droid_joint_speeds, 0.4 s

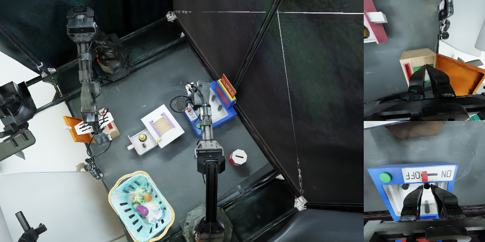R joints -28 49 -45 7 88 -116, 242 33 72, -12 1 -99, 3 100 0, 18. L joints -27 7 15 -10 59 -22, -209 134 124, -21 -7 -98, -98 2 20, 0. Camera -33 -301 1193, 15 26 -95, 86 -50 0

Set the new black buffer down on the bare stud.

[0.00, -0.01, 0.01, 0.00, -0.01, 0.00, 0.51, 0.00, 0.00, 0.00, 0.00, 0.00, 0.00, 1.00]
